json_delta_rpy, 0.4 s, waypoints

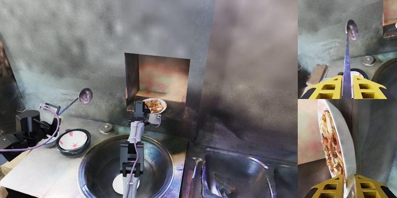R 699 -118 200, 91 -3 -41, -41 2 -91, 8. L 309 195 394, 97 16 -17, 10 -95 -31, 8. Camera -302 -391 943, 83 22 -52, 26 -97 0

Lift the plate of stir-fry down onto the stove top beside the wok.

{"right": {"position": {"x": -4.6, "y": -1.7, "z": 21.2}, "rotation": {"roll": 0.3, "pitch": 0.1, "yaw": -0.4}, "grip": 0.00}, "left": {"position": {"x": -4.7, "y": 61.7, "z": -26.8}, "rotation": {"roll": -8.4, "pitch": 13.7, "yaw": 17.4}, "grip": 0.00}}
